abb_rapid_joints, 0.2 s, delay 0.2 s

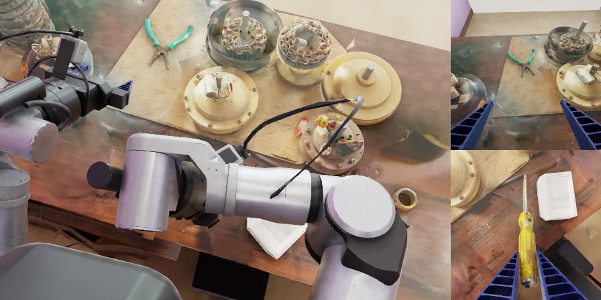R joints -86 -31 68 -110 -67 106 47, 333 -49 175, 28 -24 -93, -66 -75 -1, 27. L joints -26 12 9 -115 15 78 91, 538 218 207, 81 -13 -57, -14 -99 3, 103. Camera 128 -125 972, 36 8 -93, 22 -98 0
T_ROB_R: MoveAbsJ [-86.1,-30.6,68.4,-109.8,-67.4,105.9,47.3], vmax, fine, tool0;
T_ROB_R: g_MoveTo 26.9;
T_ROB_L: MoveAbsJ [-26.0,11.7,9.1,-115.1,15.1,78.3,90.9], vmax, fine, tool0;
T_ROB_L: g_MoveTo 103.4;

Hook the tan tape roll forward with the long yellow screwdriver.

T_ROB_R: MoveAbsJ [-86.6,-24.5,79.9,-102.6,-63.8,96.1,51.1], vmax, fine, tool0;
T_ROB_R: g_MoveTo 0.0;
